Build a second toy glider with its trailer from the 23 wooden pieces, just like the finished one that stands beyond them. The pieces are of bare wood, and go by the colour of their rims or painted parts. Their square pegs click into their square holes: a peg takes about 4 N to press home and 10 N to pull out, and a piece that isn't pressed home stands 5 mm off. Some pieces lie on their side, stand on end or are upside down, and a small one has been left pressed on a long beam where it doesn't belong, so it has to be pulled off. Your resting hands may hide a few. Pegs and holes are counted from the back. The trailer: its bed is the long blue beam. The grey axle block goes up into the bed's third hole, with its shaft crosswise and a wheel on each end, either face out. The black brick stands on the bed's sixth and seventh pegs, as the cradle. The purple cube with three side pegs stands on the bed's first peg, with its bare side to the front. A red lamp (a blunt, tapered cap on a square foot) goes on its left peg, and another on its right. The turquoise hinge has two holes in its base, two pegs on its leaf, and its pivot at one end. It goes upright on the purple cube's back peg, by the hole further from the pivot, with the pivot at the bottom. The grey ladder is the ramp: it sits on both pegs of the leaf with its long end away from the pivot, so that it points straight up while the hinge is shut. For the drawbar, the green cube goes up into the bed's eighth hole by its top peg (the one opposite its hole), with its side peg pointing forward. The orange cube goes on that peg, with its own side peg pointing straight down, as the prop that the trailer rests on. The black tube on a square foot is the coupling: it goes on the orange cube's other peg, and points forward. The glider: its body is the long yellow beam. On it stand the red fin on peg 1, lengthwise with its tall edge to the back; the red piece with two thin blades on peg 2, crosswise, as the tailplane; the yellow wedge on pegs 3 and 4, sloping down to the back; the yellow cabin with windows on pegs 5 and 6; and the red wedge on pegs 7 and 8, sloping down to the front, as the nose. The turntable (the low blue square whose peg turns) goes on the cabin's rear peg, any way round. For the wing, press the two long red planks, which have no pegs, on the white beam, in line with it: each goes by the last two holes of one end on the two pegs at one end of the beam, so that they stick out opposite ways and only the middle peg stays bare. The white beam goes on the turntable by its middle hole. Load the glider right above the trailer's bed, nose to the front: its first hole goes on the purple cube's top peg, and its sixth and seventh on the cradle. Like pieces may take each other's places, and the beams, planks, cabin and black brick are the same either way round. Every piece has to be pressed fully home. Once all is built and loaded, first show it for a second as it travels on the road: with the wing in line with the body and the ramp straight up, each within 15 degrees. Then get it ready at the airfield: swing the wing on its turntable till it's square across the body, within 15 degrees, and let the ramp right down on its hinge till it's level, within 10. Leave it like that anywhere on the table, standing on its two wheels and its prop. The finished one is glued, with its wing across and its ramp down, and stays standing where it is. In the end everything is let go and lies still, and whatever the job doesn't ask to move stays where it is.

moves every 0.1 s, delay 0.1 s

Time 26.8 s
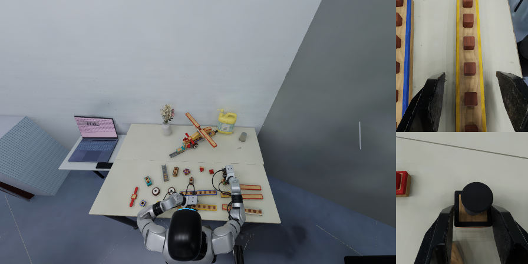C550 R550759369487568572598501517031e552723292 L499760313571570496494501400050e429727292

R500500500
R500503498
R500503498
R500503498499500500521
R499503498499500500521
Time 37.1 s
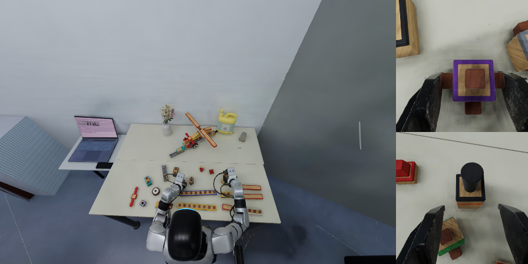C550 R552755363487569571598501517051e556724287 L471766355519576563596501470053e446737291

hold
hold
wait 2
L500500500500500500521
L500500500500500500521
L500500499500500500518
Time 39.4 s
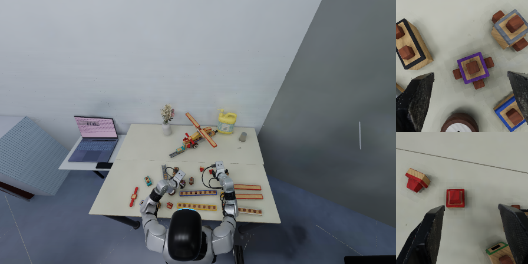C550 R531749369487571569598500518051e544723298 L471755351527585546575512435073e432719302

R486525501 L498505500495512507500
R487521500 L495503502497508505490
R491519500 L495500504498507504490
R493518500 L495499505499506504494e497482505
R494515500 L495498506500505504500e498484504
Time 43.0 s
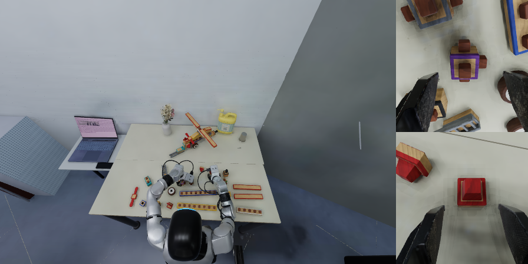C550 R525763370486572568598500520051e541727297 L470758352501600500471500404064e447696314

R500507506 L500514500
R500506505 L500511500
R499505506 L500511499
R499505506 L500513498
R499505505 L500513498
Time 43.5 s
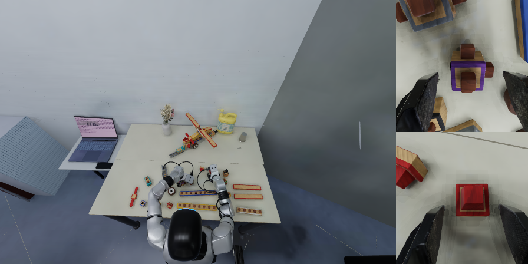C550 R525766373486572568598500520051e539725299 L470762353501600501471501404064e448699314

R499504505 L499512498
R499503504 L500509498
R500503504 L499508498
R500503504 L500509498
R500502503 L500508498
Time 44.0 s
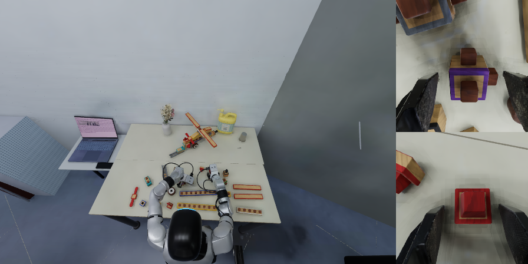C550 R525767375486571569598500520051e537724300 L470765353501600501471501404064e449701314

R500502501 L500506498
R500502499500500499460 L499504498500500501460
R500502499500500499460 L499504498499501501460
R501502499500500499463 L499504497499501501460
R501502499500500500470 L499503498499501501460
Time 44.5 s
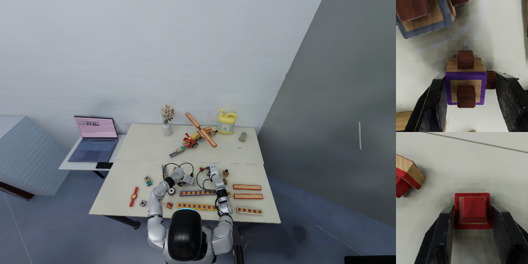C550 R524767375486571569598500520031e537724301 L470766353501600501470501404042e450702314

R501502499499500500470 L499503497499500501460
R501502499499501500470 L499503497499500501460
R501502499 L500503497
R501502499 L499503498
R501502499 L499503498
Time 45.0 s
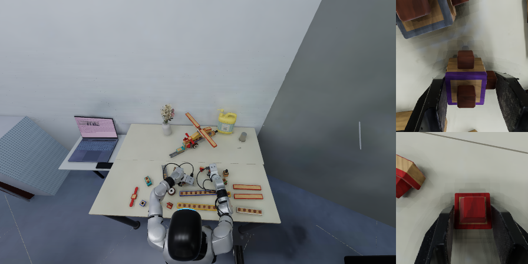C550 R524767375486571569598500520031e537724301 L470766353501600501470502405042e450702314

R501501499 L500503498
R500501499 L499503497
L499503497
L500503497
L499503498
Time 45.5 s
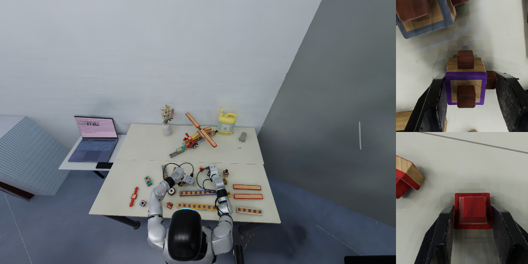C550 R524767375486571569598500520031e537724301 L470766353501600501470502405042e449701314

L499503498
L499503497
R501495499 L500496498
R501490499 L500488499500501500490
R500479500 L500478499
R498469502 L501470501
R493468499509496497490 L509468502500494493490
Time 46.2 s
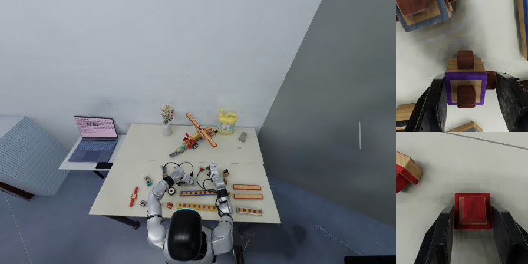C550 R526764373488574566598499519031e538725299 L469761353499600502469501405042e448699314

R488471496516492493490 L516470503499488487490
R484474493520489491490 L521472504499484483490
R483474493521489489490 L521473504498484482490
R484473493522489489490 L520473504498484482490
R484473493522489489490 L520474505498484482490
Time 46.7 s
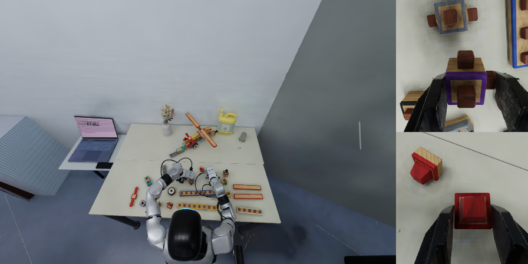C550 R521757368489560579593477530031e543730292 L476750353519598500491502400042e446694314

R484473492522489489490 L518474505497483482490
R483474492522489489490 L518474506497483481490
R483474490522489490490 L517474506496483481490
R483475489522489490490 L517474505496484482490
R483475489521489490490 L516475504495484482490
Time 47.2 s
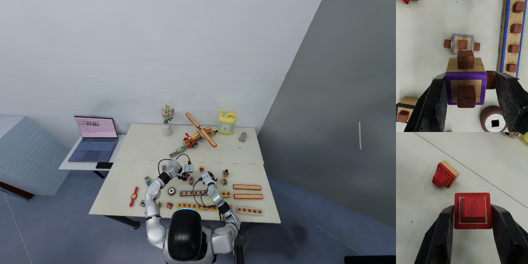C550 R516751364487542590583455534031e547732286 L481743354539592500513494401042e445693314

R483475488521488490490 L516475504494484482490
R483476487521488490490 L515475504494485481490
R483477486521488490490 L514476503493485481490
R482477486521489490490 L514477502492486481490
R482478486520489489490 L513478502491486482490
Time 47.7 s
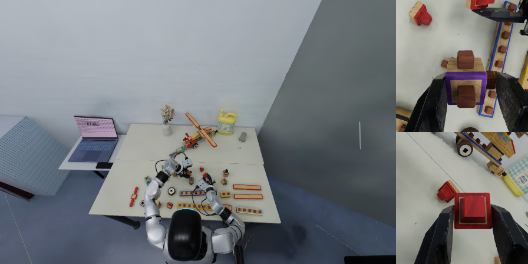C550 R511744358479522595567432530031e551731281 L486735355559581501532478408042e444693313

R482479485520488489490 L512479501491487482490
R483479484520488489490 L513479500491488481490
R483479483520488490490 L512479499490488480490
R483480482519488490490 L511478500490488480490
R483481482519488490490 L510478499489489480490
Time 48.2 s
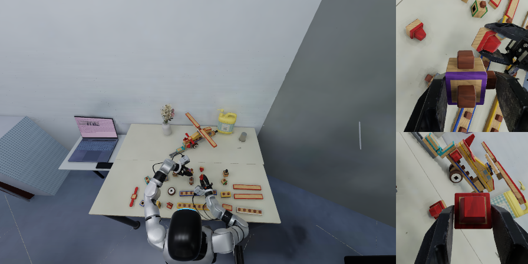C550 R505738353467503594548414519031e555729280 L489729355575566503542456421042e443694313

R483481482519488490490 L510477498489491480490
R483480482519488490490 L509477498489491480490
R483480482519488489490 L509478498489492480490
R483480481519488489490 L508477497488493480490
R482480481519488489490 L508477497488494479490
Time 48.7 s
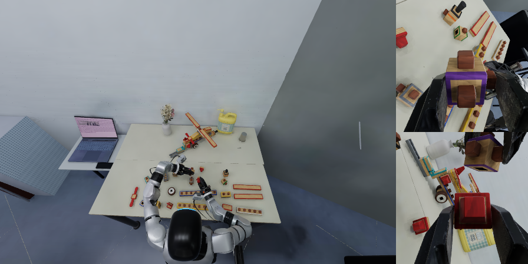C550 R500732347453488587529404502031e558726280 L492724355588547504539432438042e441697313

R483481481519488489490 L507478496488495479490
R483482481519488489490 L507478495489495478490
R484483480518488489490 L505477494489496478490
R484483480518488489490 L504475494489497477490
R484484480517488489490 L503477494491499478490
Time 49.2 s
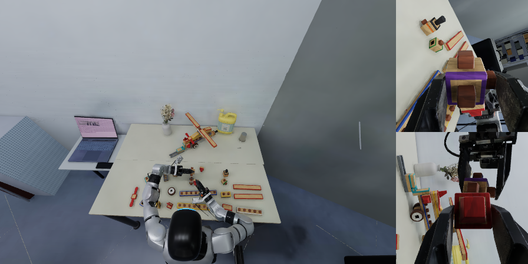C550 R494725340436477573510403478031e560722282 L493719352598521505521412458042e439701311

R486486482515489490490 L501482495492499480490
R488489485512491492490 L501484495494500483490
R492492494507494496490 L502485497497501488490
R494494500503496498490 L503487498500501493490
R497496505 L503490499501501496490
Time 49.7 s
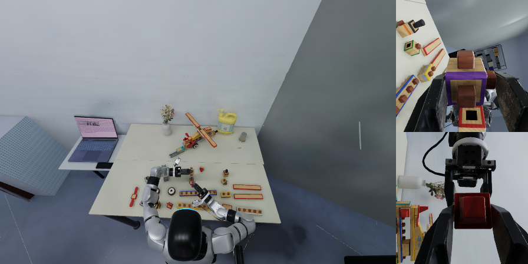C550 R490721337428474564504406466031e561720284 L492717351600508505509406467042e438704311

R498496506 L503490499502501497490
R498495508e498502501 L503490499502501496490
R498495507 L503490499502501496490
R498495504 L502491499501501497490
R499498502 L501494499
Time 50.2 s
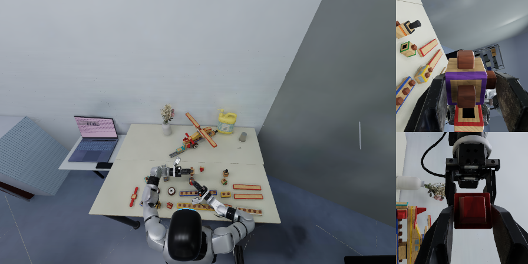C550 R490721340427475564503406466031e560720285 L493715351600506505507406466042e438704311

R499497500 L501496500
R499497500
R499497499
R499497499
R499498499
